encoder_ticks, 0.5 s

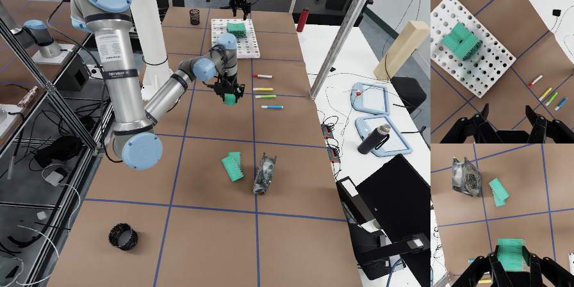R joints 51 -78 126 -98 120 151, 446 -351 255, 12 5 -99, -98 17 -11, 60. L joints -60 -110 -121 -73 -133 -93, 481 353 306, 2 -12 -99, 73 -68 9, 87. Camera 419 -1140 1004, -3 57 -82, 100 7 1
2626,1158,3479,929,3409,3766,60,1360,796,674,1214,538,989,87

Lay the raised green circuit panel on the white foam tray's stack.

2603,1391,3516,669,3392,3745,26,1417,599,629,1400,597,727,87
